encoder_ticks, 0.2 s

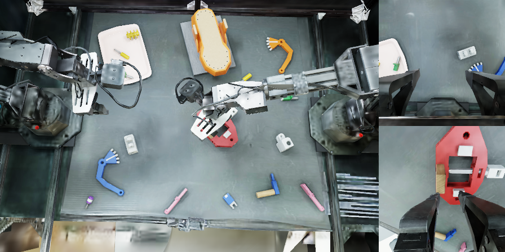R joints 5 15 1 0 73 47, -45 -55 107, 0 -2 -100, 75 -66 2, 25. L joints -1 -38 38 1 69 -2, 3 240 199, 0 -32 -95, -100 0 0, 69. Camera -284 22 937, 28 0 -96, 2 -100 1
2102,2221,2063,2050,2883,2582,25,2034,1613,2484,2058,2834,2027,69

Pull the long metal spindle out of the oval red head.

2095,2141,2128,2050,2886,2503,25,2028,1657,2460,2057,2839,2043,69
